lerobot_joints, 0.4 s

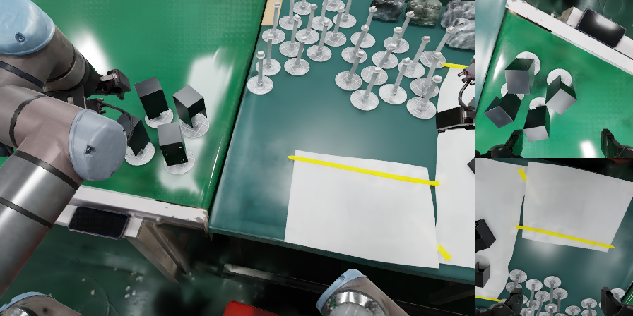R joints 44 -127 110 -94 -71 -42, 369 -368 407, 48 -2 -88, 0 100 -2, 87. L joints 68 -110 107 -108 -75 -33, 476 329 366, 42 11 -90, -25 97 0, 87. Camera 9 8 880, 53 4 -85, 2 -100 -4
{"right_j1.pos": 44.1, "right_j2.pos": -127.0, "right_j3.pos": 110.1, "right_j4.pos": -94.0, "right_j5.pos": -71.1, "right_j6.pos": -42.0, "right_grip.pos": 100, "left_j1.pos": 67.7, "left_j2.pos": -110.1, "left_j3.pos": 107.3, "left_j4.pos": -107.9, "left_j5.pos": -74.8, "left_j6.pos": -33.4, "left_grip.pos": 100}

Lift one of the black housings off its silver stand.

{"right_j1.pos": 44.1, "right_j2.pos": -127.0, "right_j3.pos": 110.1, "right_j4.pos": -94.0, "right_j5.pos": -71.1, "right_j6.pos": -42.0, "right_grip.pos": 100, "left_j1.pos": 61.8, "left_j2.pos": -88.7, "left_j3.pos": 100.6, "left_j4.pos": -115.1, "left_j5.pos": -67.6, "left_j6.pos": -56.2, "left_grip.pos": 100}
